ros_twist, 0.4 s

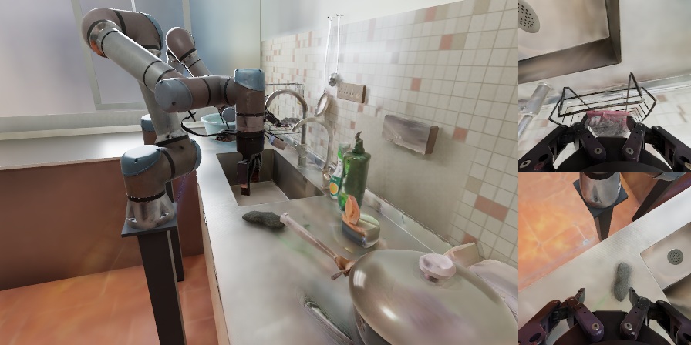R 303 -444 356, 0 0 -100, 53 85 0, 87. L 658 297 364, 78 -14 -61, 21 98 5, 78. Camera 130 -1134 701, 25 89 -38, 96 -28 0

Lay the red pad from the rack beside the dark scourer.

right_twist: {linear: {x: 0.000, y: 0.000, z: 0.000}, angular: {x: 0.00, y: 0.00, z: 0.00}}
right_gripper: {position: 0.088}
left_twist: {linear: {x: -0.038, y: 0.001, z: 0.018}, angular: {x: 0.00, y: 0.10, z: 0.00}}
left_gripper: {position: 0.038}
